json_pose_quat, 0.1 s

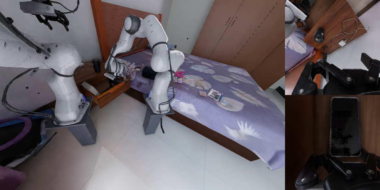R 391 70 -147, -21 21 -95, 72 69 -1, 79. L 350 365 397, 48 -2 -87, 0 100 -2, 88. Camera -507 3 538, 71 -25 -65, -22 -97 12
{"right": {"position": [0.391, 0.070, -0.147], "rotation": [0.139, -0.387, -0.910, -0.056], "gripper": 0.079}, "left": {"position": [0.350, 0.365, 0.397], "rotation": [0.250, -0.004, 0.968, -0.010], "gripper": 0.088}}

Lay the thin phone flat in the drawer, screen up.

{"right": {"position": [0.392, 0.064, -0.159], "rotation": [0.120, -0.380, -0.916, -0.050], "gripper": 0.038}}
